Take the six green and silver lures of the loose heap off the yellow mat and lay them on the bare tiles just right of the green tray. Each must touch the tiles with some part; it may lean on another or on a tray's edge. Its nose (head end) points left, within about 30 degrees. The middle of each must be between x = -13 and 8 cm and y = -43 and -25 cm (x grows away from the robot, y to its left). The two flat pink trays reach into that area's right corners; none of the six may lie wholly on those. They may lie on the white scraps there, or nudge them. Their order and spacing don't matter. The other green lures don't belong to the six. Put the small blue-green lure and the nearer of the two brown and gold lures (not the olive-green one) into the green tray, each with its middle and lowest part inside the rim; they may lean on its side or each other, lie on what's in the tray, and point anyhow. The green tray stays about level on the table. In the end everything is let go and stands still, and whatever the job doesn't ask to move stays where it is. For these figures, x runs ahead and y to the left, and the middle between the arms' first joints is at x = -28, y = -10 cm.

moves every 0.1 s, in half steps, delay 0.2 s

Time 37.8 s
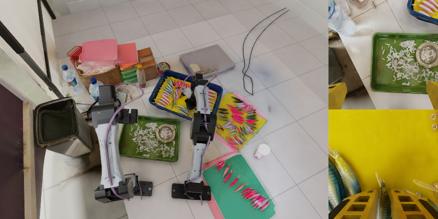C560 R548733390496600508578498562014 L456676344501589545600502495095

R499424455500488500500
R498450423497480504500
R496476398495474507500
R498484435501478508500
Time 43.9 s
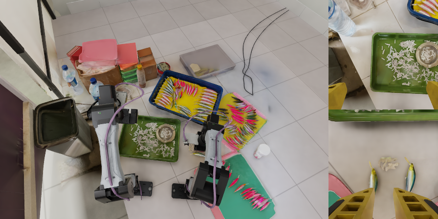C560 R547728328482598505512497599022 L456676344501589545600502495094

R475470567492524499500
R484478546496520497500
R487480555499520496500
R486482563501518496500
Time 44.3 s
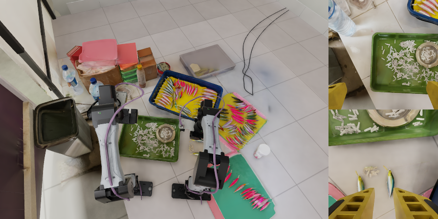C560 R542721340481598503520500598022 L456676344501589545600502495094

R484482585501518494500
R490486563503514494500
R490490563501516492500
R489490567501516492500
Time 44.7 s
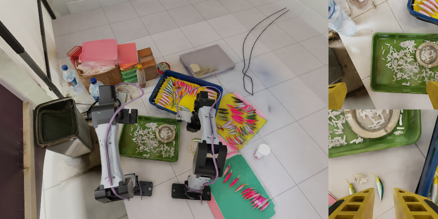C560 R539719350481598504526501596022 L456676344501589545600502495094

R483490590503518492500
R489494567503514492500
R490496563503516492500
R489494567501516492500
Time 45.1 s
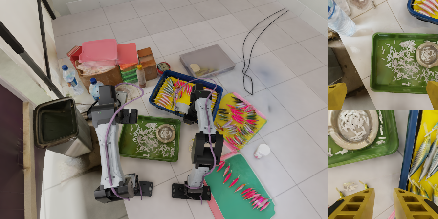C560 R537718360482598505531501595022 L456676344501589545600502495094

R485494589503516492500
R489498567503512492500
R490500559501514492500
R489496555499514492500
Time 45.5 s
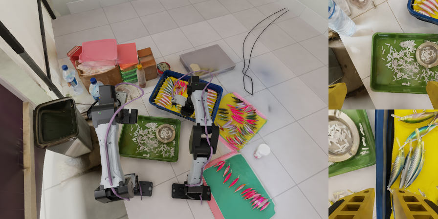C560 R534718373484598507537499593022 L456676344501589545600502495094

R487494569503514492500
R488498559501512492500
R495502534499510494500
R496508524499508494500
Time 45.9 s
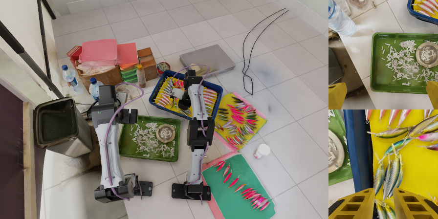C560 R532718383485598509542498591022 L456676344501589545600502495094

R497514516499508494500
R495516519501506494500
R494518521501504494500
R496514526503504494500
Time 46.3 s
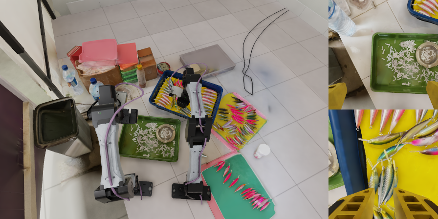C560 R531720386486599508545499589022 L456676344501589545600502495094

R496512526505504493500
R496512524505504493500
R496510522505504495500
R498508522507504495500
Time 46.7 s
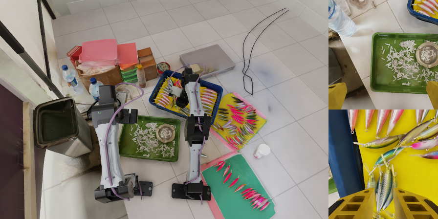C560 R530723388486599506546500589022 L456676344501589545600502495094

R501504520507502495500
R501500518507502495500
R499500518507502495500
R499500518507502495500
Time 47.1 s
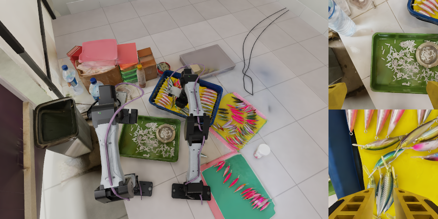C560 R530724388487599506546501589022 L456676344501589545600502495094

R499500516507502495500
R500500512505500497500
R501500508
R501500504
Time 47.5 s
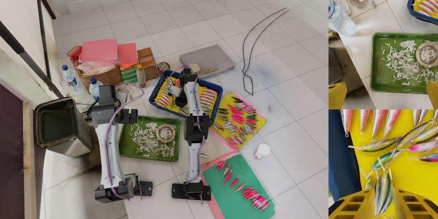C560 R530724389488599508547499588022 L456676344501589545600502495094

hold
hold
hold
R496508501
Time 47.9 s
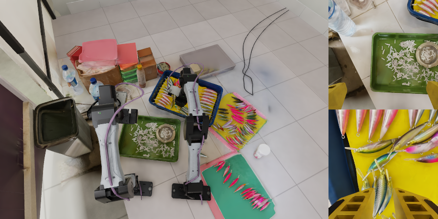C560 R530724390489599509547497588022 L456676344501589545600502495094

R493516505498500502500
R491524507
R491530507
R493528505
R496526501
R496522497
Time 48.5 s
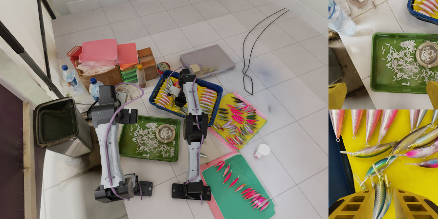C560 R529727391489599508547498588022 L456676344501589545600502495094

R497520495
R496518497
R497522493
R497520495
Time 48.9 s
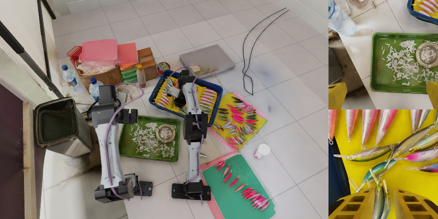C560 R529730392489599508547498588022 L456676344501589545600502495094

R497512495
R496502497
R496500497
R497500495
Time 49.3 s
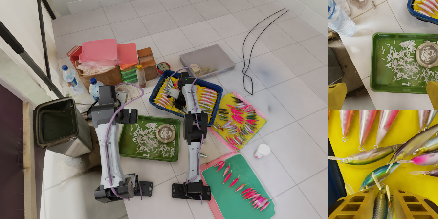C560 R529733392489599508547498588022 L456676344501589545600502495094

R497500493498500502495
R497500491498500502495
R497500491498500502492
R497498493498500502492
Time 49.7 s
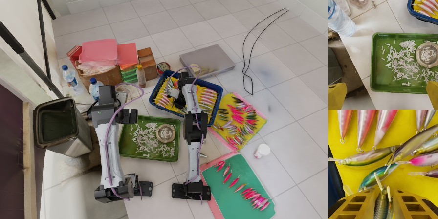C560 R529733392489599508547498588019 L456676344501589545600502495094

R496494497500500502493
R496494497500500502493
R496494497500500502495
R498494500500500502506
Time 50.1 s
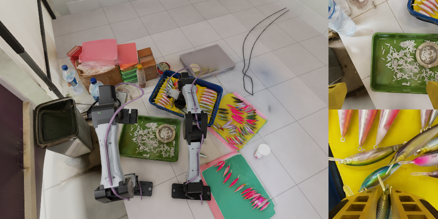C560 R529734392489599507547499588016 L456676344501589545600502495094

R498494500
R498494500
R498494500
R498494500
R500494502
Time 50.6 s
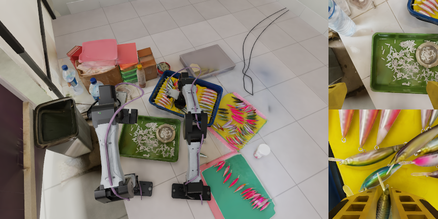C560 R529734391489599507547499588016 L456676344501589545600502495094

R502494502
R501496504
hold
hold
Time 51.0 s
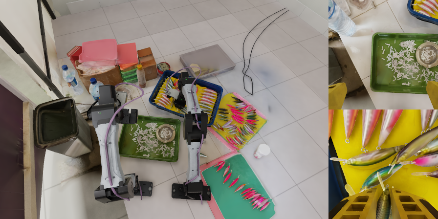C560 R528733391488599507547499588016 L456676344501589545600502495094

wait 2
R504482503
R505460505502500498500
R506432499507498497500
R508422485505498495500
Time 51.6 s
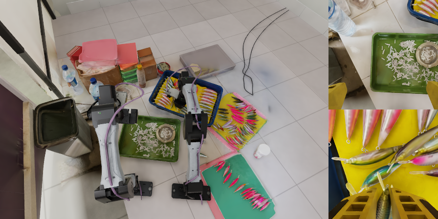C560 R528731392488599509547498588016 L456676344501589545600502495094

R518442450499492496500
R526448425498484498500
R533454410498478500500
R534456414502476502500
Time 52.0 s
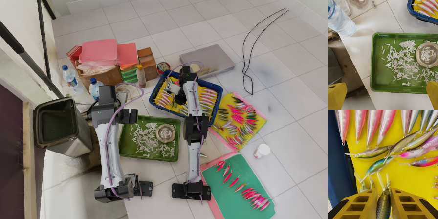C560 R528721390488599510546496589016 L456676344501589545600502495094

R535464423503474505500
R531476422503472505500
R527486421503472505500
R527492419503472505500
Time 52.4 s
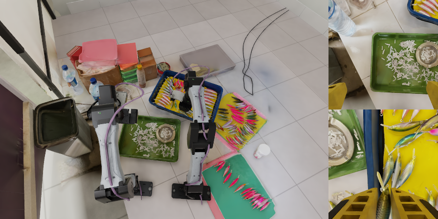C560 R533715375486599506537500593016 L456676344501589545600502495094

R527494419503472505500
R529500420504472503500
R527504419504472503500
R527508419504472503500
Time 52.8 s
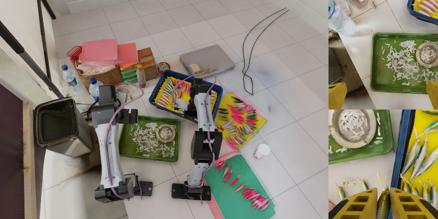C560 R537714361484599503527502596016 L456676344501589545600502495094

R527516419504472503500
R527522419502472502500
R525528421502472502500
R521542431502474502500
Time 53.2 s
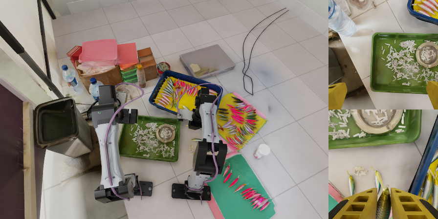C560 R541715349483599501518502598016 L456676344501589545600502495094

R520558438502474502500
R519564446504474503500
R513576468504478501500
R510582485506482501500
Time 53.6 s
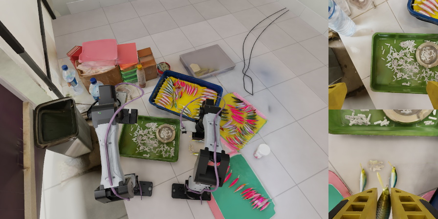C560 R545722335482598496506505600016 L456676344501589545600502495094

R507582497508484499500
R508560503508488499500
R507556505506492499500
R507554505504494501500
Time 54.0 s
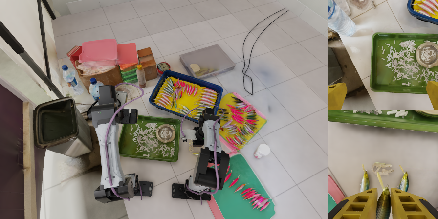C560 R546733331482598496498504600016 L456676344501589545600502495094

R505560497
R503548492
R503542494
R503536494
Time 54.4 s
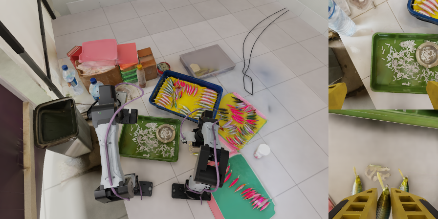C560 R546740332482598498496502600016 L456676344501589545600502495094

R502538490
R502536488
R502530488
R502530488
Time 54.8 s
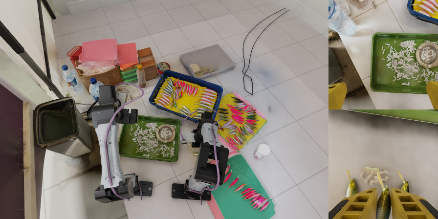C560 R546743333482598499496500600016 L456676344501589545600502495094

R500532486
R501532484494498501500
R501526484494498501514
R501520484494498501509
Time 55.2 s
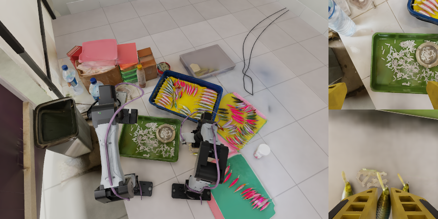C560 R547746333483598499496500600016 L456676344501589545600502495094

R501518484
R499518482494498501500
R501516484
R502508490
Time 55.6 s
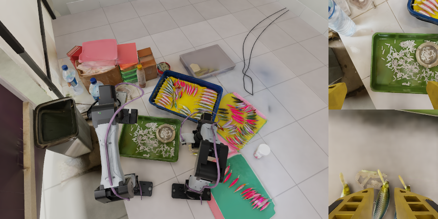C560 R546747333482598499496500600025 L456676344501589545600502495094

R503502496
hold
hold
hold
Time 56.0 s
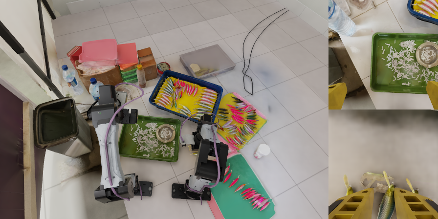C560 R546749331482598497495502600025 L456676344501589545600502495094

hold
R500466500500502500500
R500434500
R497392516500510500500
R493362531502518498500
R483364552500530500500
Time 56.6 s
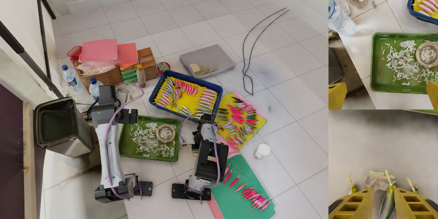C560 R547745332482598496495503600025 L456676344501589545600502495094

R474380559496538501500
R468416560491538503500
R470450560489540502500
R472470558488540502500
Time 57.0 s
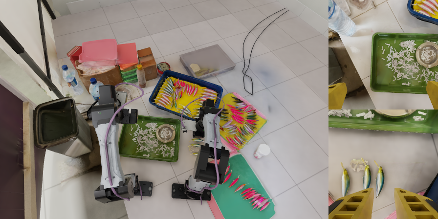C560 R546724344484599505506496600025 L456676344501589545600502495094

R475476567490538500500
R477476577496538499500
R479480582498538498500
R479488582496538497500
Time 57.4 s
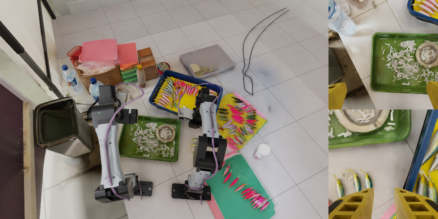C560 R543720356483599504522499597025 L456676344501589545600502495094

R478490584496536497500
R478494584498536498500
R479494580498536498500
R480494574498534498500
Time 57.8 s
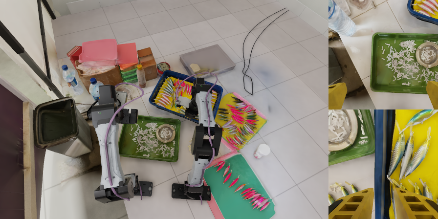C560 R540719371485599507537499593025 L456676344501589545600502495094

R481494564498530498500
R484496550496526497500
R487496528496520497500
R487506518496516497500
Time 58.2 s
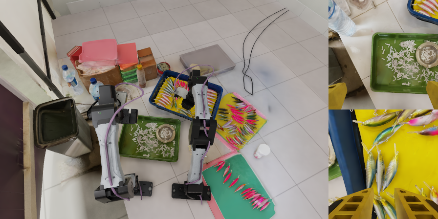C560 R538719384487599510550498587025 L456676344501589545600502495094

R488512510496512497500
R488514514498510498500
R489514518500508498500
R489512520502506498500
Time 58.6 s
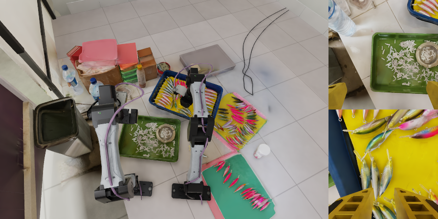C560 R537721387488599508555500583025 L456676344501589545600502495094

R488508522504506499500
R488508522504506499500
R488506524504506499500
R491504521507504497500
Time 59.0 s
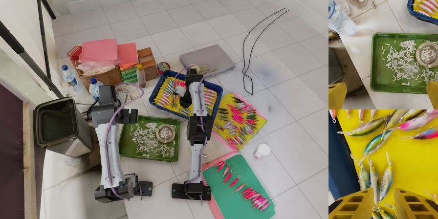C560 R536723388488599506557501582025 L456676344501589545600502495094

R491500519507504497500
R492498513504502499500
R490498511
R490496511
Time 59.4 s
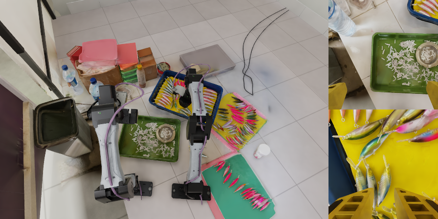C560 R536724389489599507558501582025 L456676344501589545600502495094

R490496511
R492496511
R495498507
R499500504
hold
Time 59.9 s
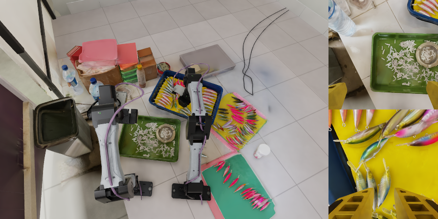C560 R535724390489599508558500581025 L456676344501589545600502495094

hold
hold
R501510508500510500500
R500520514500522500500
R499528518500524502500
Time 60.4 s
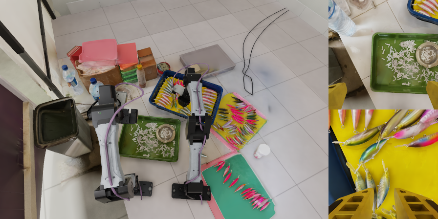C560 R535724390489599508559500581025 L456676344501589545600502495094

R497532520500524502500
R498524514500516502500
R497524508500510500500
R497522504
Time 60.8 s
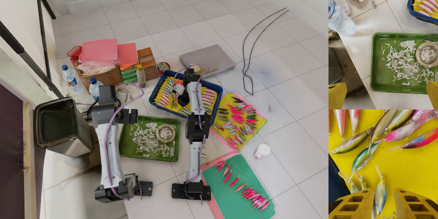C560 R535728392490599509567500574025 L456676344501589545600502495094

R498520500
R498516500
R500514502
R500508502
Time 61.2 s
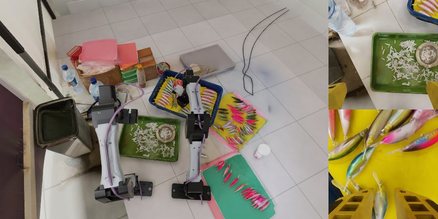C560 R535731393490599508569501572025 L456676344501589545600502495094

R500508500
R500510500
R500508498
hold
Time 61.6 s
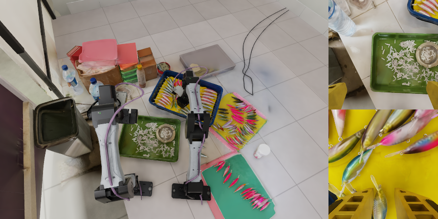C560 R535734393490599508569501572025 L456676344501589545600502495094

R500496500
hold
R500496500502500500495
R500496500502500500495
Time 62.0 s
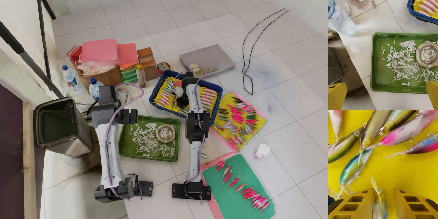C560 R535735393490599508569501572025 L456676344501589545600502495094

R500496500502500500492
R498496500502500500492
R500496498500500500492
R498498498498500500494
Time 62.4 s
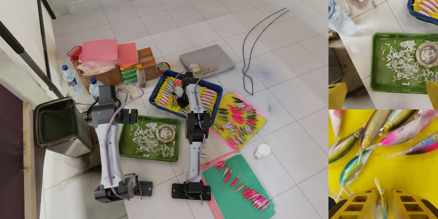C560 R535735393490599509569500572016 L456676344501589545600502495094

R499498496498500500495
R501496496498500500495
R500498498498500500495
R500496498500500500506
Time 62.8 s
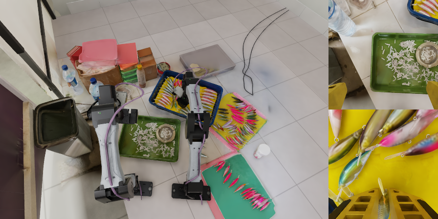C560 R535735393490599510569500572012 L456676344501589545600502495094

hold
hold
hold
hold
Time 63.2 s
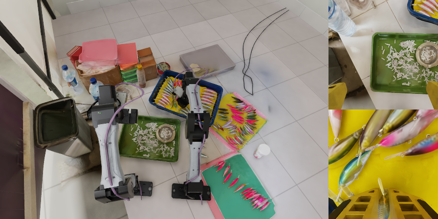C560 R535735393490599510569500572012 L456676344501589545600502495094

R502480500
R504460503
R505426505505500497500
R506408501507500493500
R519438469499494494500
R531470436491486494500
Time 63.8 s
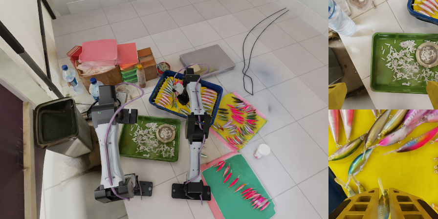C560 R535725395491599514570496572012 L456676344501589545600502495094

R540486415488480496500
R548472419496476497500
R554460430506474499500
R551460435508472499500
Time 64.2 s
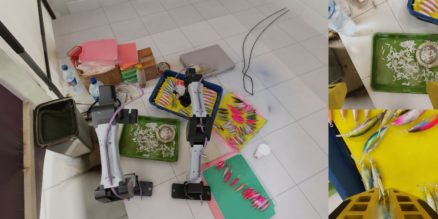C560 R538721384493600506566500575012 L456676344501589545600502495094

R532476463508476499500
R528484462508476501500
R532490455506474503500
R539488435504472503500
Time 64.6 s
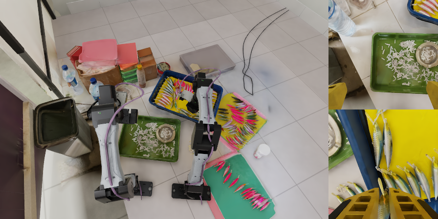C560 R546715373493600505559500581012 L456676344501589545600502495094

R531480456506478503500
R529484456508478503500
R529494448506476503500
R534502429501474504500
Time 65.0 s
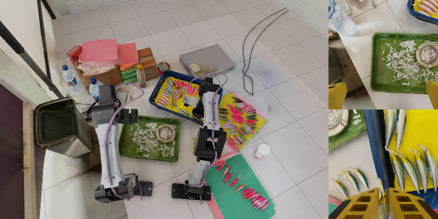C560 R551714364493600504551500586012 L456676344501589545600502495094

R528498454505478505500
R529496456508478503500
R528504450505476505500
R533510432503474505500
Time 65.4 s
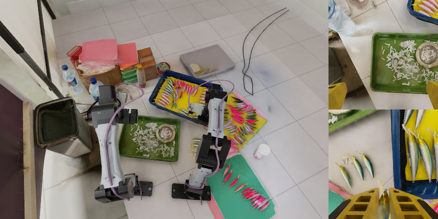C560 R557714354492600502544502590012 L456676344501589545600502495094

R526504452505480505500
R526508454506478503500
R526514450505474505500
R533524434503472505500
